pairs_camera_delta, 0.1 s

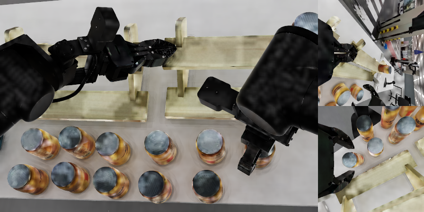R 219 90 780, 19 36 91, 55 -81 20, 85. L 22 -124 810, 85 -18 49, 40 82 -40, 0. Camera 853, -19 -35 -92

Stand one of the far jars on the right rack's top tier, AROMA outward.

R: position x=+1 y=+3 z=+6 rotation rx=-0.1 ry=-0.1 rz=-0.3 grip=-33 | L: position x=-3 y=+9 z=+10 rotation rx=-0.9 ry=-1.0 rz=+0.5
